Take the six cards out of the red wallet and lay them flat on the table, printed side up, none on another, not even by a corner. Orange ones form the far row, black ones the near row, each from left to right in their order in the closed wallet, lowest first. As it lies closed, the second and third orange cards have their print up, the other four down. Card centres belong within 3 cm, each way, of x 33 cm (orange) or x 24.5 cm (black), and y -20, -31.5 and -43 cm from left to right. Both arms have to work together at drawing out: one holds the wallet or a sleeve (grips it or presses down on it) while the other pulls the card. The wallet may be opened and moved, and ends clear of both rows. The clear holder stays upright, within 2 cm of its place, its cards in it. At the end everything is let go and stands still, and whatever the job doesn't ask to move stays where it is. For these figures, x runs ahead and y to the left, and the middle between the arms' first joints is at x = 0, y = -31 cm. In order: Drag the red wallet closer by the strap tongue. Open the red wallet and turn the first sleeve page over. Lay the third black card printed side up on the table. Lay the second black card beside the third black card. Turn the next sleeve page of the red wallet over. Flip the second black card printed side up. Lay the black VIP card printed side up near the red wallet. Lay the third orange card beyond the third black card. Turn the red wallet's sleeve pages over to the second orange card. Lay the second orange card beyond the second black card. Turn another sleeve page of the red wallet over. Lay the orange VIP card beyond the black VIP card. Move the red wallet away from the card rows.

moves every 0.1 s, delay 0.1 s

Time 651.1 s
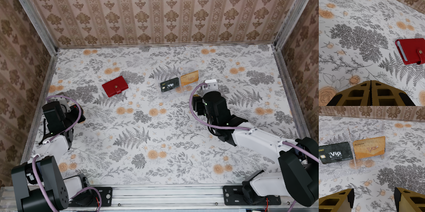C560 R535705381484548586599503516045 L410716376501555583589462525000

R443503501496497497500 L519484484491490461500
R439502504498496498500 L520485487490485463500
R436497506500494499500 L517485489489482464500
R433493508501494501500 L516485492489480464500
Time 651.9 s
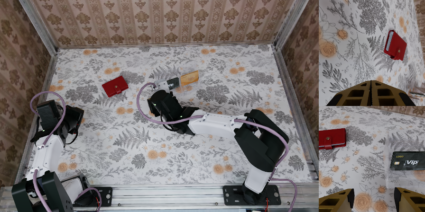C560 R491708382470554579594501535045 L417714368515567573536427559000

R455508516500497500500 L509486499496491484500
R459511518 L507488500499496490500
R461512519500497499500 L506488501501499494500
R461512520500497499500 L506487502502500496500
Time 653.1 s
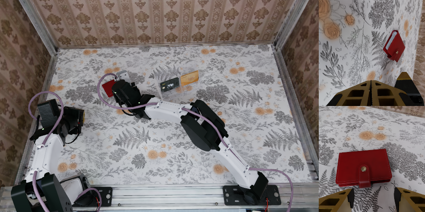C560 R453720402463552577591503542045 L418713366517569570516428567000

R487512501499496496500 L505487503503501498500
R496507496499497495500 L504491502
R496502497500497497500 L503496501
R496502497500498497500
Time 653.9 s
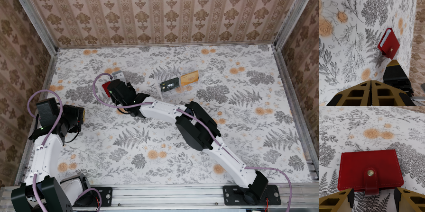C560 R449724404463554576590502543045 L419710367518567572515426565000

R495499498
R495499499
R495499499
R495499499
R492503504501497499500
R490507509501495500500
R488512514501494500500
R489516514501494499500
R492512513501495499500
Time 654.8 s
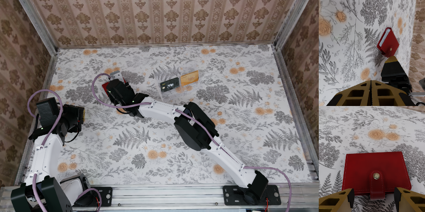C560 R446726405460553575589502546045 L419710367518567572515426565000

R495509514501496500500
R495505513502497500500
R495503511502497500500
R496507509
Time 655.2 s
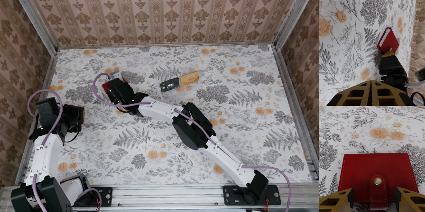C560 R445729408458553574588502548045 L419710367518567572515426565000

R496509508
R497508508
R498508508
R499509508
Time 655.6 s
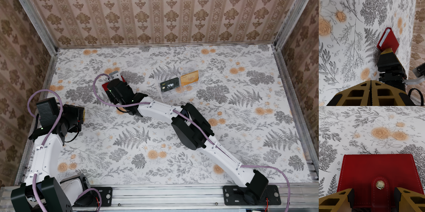C560 R444731409457553573587502549045 L419710367518567572515426565000

R498506508
R499505507
R499502506
R499502505
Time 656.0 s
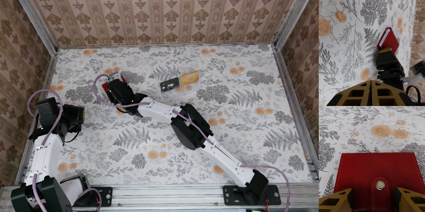C560 R443733409457553573587502549045 L419710367518567572515426565000

R499501505
R500501505
R500502505
R500502505
R500502505
R500502505
R500502505
R500502505
R500502503
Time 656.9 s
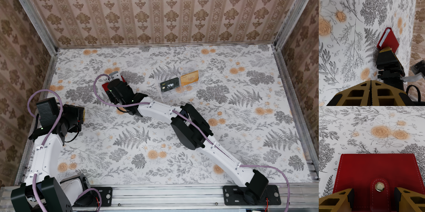C560 R443733410457553573587502550045 L419710367518567572515426565000

R499502501
R499501500
hold
hold
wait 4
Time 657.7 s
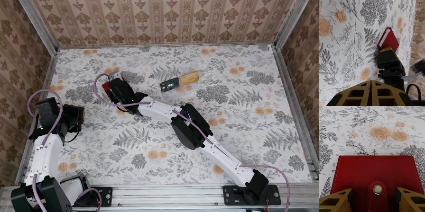C560 R443733411457552574587501550045 L419710367518567572515426565000

hold
R500501500500500500494
R500501500500500500494
R500501500499500500488
R500501500499500500488
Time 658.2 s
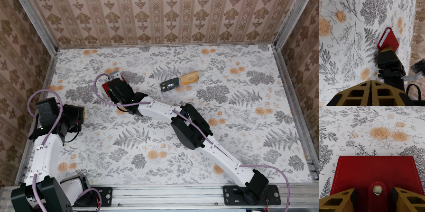C560 R443733411457552574587501550038 L419710367518567572515426565000

R500501500499500500488
R501501499499500500488
R501502499499500500488
R500502498499500500488
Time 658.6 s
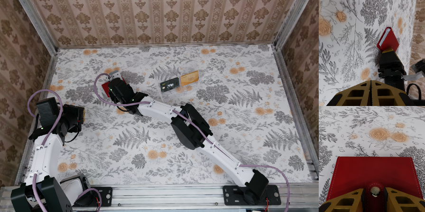C560 R443733411457552574587501550022 L419710367518567572515426565000

R500502498499500500489
R500502498499500500494
R500502498499500500494
R500502498499500500494
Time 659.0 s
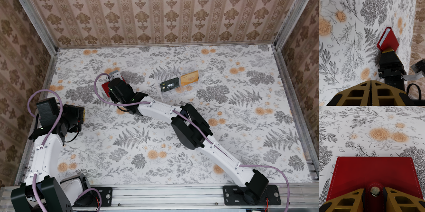C560 R443733411457552574587501550021 L419710367518567572515426565000

R500502498499500500504
R500502498
R500502498
R500502498
R500502498
R500502498
R501502499
R501502499
R501502499
R500502498
R501502498
R501502498
R508501491499492499500
R514500482499484499500
R519500474498477498500
R521498472498474497500
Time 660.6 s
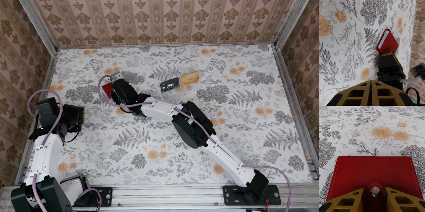C560 R446732409451551570583502556021 L419710367519567572515426565000

R520499471498472497500
R519499469499471497500
R518499466499469496500
R518499464499468496500 L501501500
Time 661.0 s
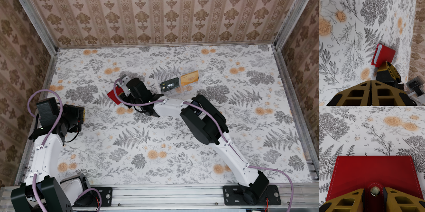C560 R453733402437553557568502574021 L419710367519567572515426565000

R517499463499468496500 L515504498
R516499461499469496500 L529508496
R512499466499475496500 L527509495501499501500
R511499467499477496500 L524511494502496501500
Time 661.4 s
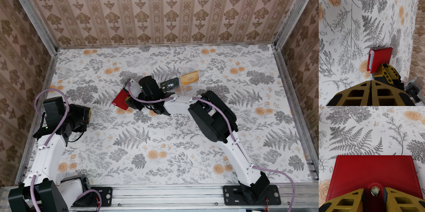C560 R459733396426554539547501588021 L428711367524567570518426565000

R512499469498478496500 L522511497504493502500
R515500467498477495500 L529511498505493503500
R513499471499481496500 L517507500505492502500
R513500470499481496500 L513505503506489502500
